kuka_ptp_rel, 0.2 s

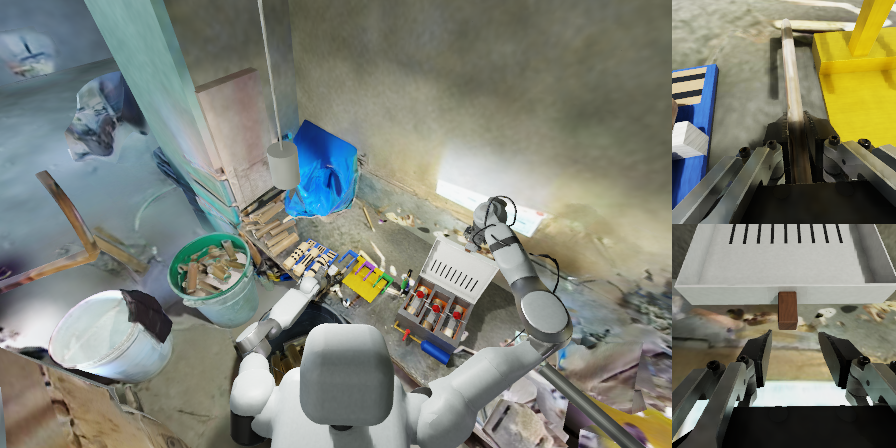R joints 72 41 -111 63 -13 46 -55, 645 -535 422, 42 -25 -87, 53 85 2, 45. L joints 19 -74 25 -51 -37 18 12, 716 5 12, 62 -49 -61, -62 -79 0, 15. Camera -110 18 1335, 67 2 -74, 4 -100 1

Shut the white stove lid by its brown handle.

R: PTP_REL {A1 -1.50, A2 0.55, A3 -0.83, A4 -1.72, A5 -1.11, A6 0.09, A7 2.50}
R: GRIP(46.0)
L: GRIP(0.0)
